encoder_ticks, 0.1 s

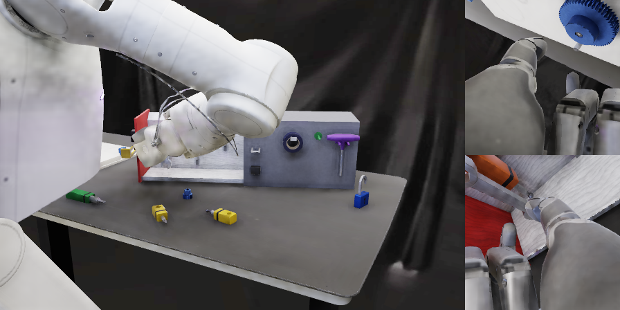R joints 55 -49 4 101 124 -19 0, 428 -27 77, 89 37 -27, 40 -91 9, 24, tips -43 -83 196, -39 -112 194, -23 -77 97, -3 -80 91, 15 -86 82. L joints 49 -58 20 51 -72 -2 17, 541 435 65, 31 -55 -78, 87 48 0, 42, tips -46 74 199, -44 123 199, -20 77 100, 0 78 93, 19 82 85. Camera -416 -695 397, 84 46 -29, 48 -87 0
2673,1489,2096,3193,3462,1828,2043,24,-43,-83,196,-39,-112,194,-23,-77,97,-3,-80,91,15,-86,82,2604,1386,2280,2634,1226,2031,2246,42,-46,74,199,-44,123,199,-20,77,100,0,78,93,19,82,85

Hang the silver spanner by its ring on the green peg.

2690,1537,2107,3132,3480,1800,2041,27,-42,-84,195,-39,-111,194,-23,-77,98,-3,-80,91,15,-87,82,2604,1386,2280,2634,1226,2031,2246,44,-46,74,199,-44,123,199,-20,77,100,0,78,93,19,82,85
